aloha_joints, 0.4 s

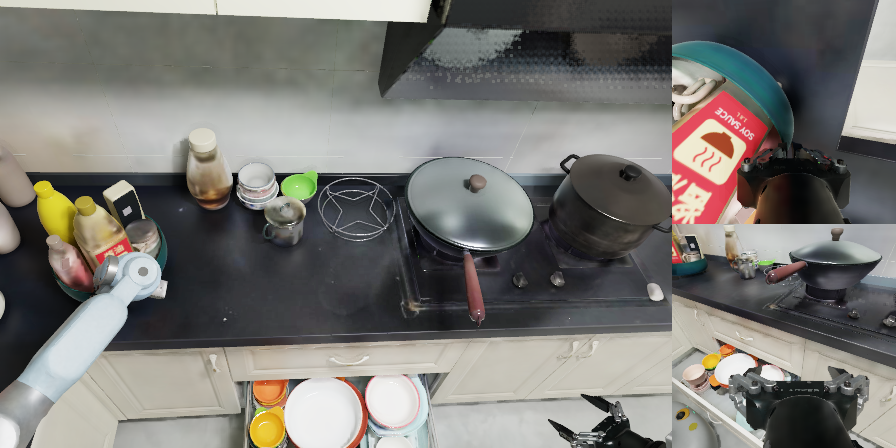R joints -141 33 138 90 47 -34 -81, 295 -577 110, 72 38 -59, 47 -88 0, 104. L joints 108 44 -84 -80 14 27 87, 605 480 77, 30 59 -75, -95 10 -31, 9. Camera 1 2 1070, 64 -10 -76, -6 -100 7
[1.889, 0.774, -1.469, -1.390, 0.247, 0.476, 1.519, 0.08, -2.460, 0.575, 2.407, 1.567, 0.827, -0.602, -1.412, 1.00]

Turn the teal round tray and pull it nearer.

[1.855, 0.841, -1.398, -1.378, 0.173, 0.556, 1.522, 0.00, -2.460, 0.575, 2.407, 1.567, 0.827, -0.602, -1.412, 1.00]
